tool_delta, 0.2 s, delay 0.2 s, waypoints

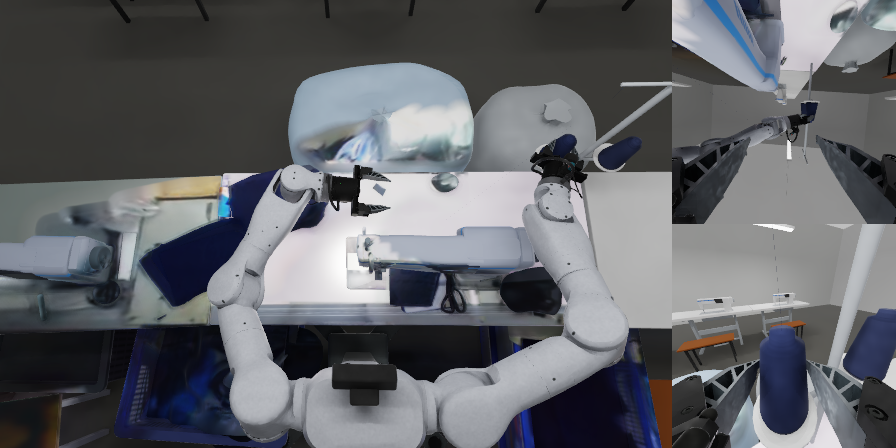R 577 1011 482, 44 27 86, 89 3 -46, 50. L 94 1006 352, 98 15 -8, 7 8 99, 77. Camera 1352, -4 97 26, 100 5 0

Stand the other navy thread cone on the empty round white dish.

R499500500500500500489 L500500501499500500501
